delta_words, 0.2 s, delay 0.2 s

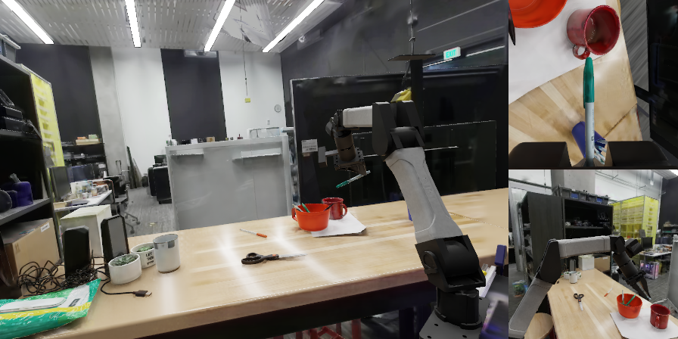R 399 143 944, 32 81 49, 22 -57 79, 7. Camera 359, -1 11 99, 100 8 0

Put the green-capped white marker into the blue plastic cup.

R right 55 up 23 tipnear 2 tipright 9 close 6
